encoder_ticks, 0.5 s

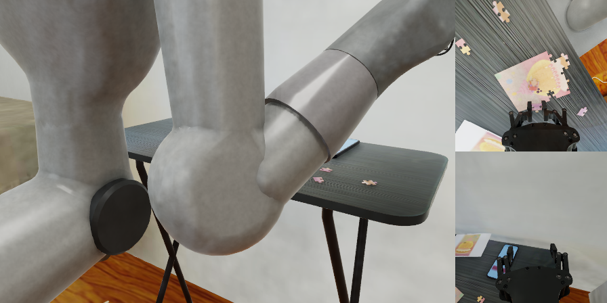R joints -5 8 34 -127 -2 49 52, 459 -315 232, 92 28 -26, 29 -96 -2, 70. L joints -93 15 112 -95 -20 38 -61, 359 15 38, 0 0 -100, -81 58 0, 18. Camera -292 -451 238, 78 56 -28, 58 -82 0
1996,2137,2438,605,2029,2602,2644,70,987,2220,3326,966,1819,2478,1350,18

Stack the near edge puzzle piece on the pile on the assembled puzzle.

1996,2137,2438,605,2029,2602,2644,70,1006,2155,3340,984,1849,2424,1356,12
